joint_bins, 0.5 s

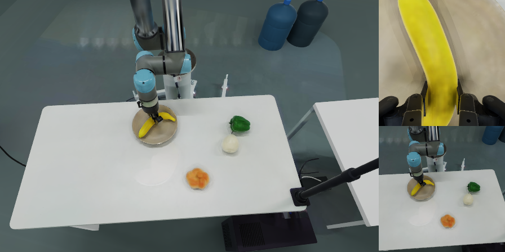R joints 109 -97 -130 -43 89 55, 440 14 22, 0 0 -100, -58 -81 0, 35. Camera 934 291 957, -47 -10 -88, -23 97 2

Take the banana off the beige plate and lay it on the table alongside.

132 145 138 101 128 132 0
